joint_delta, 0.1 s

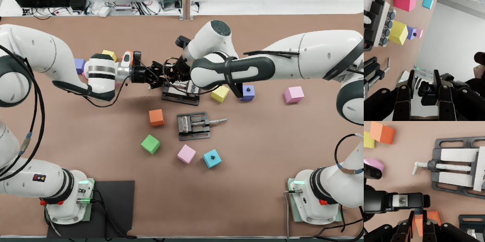R joints 26 27 27 -106 12 152 46, 427 78 201, 2 48 -88, -11 -87 -48, 15. L joints -8 23 -19 -130 -105 117 44, 451 82 186, 2 -98 -18, 33 -16 93, 31. Camera -85 24 1035, 36 1 -93, 0 -100 -1

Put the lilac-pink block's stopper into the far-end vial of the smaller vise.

R500500500500500500500501 L504495498496501498499499
